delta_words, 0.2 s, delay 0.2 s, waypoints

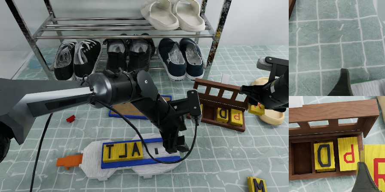R 333 391 346, 19 87 46, 93 0 -38, 36. L 103 424 251, 56 83 -4, -7 0 -100, 58. Camera 527, 0 72 69, 100 0 0

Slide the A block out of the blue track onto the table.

R left 21 down 40 ccw 4 close 9 L left 60 up 3 away 6 ccw 3 close 1
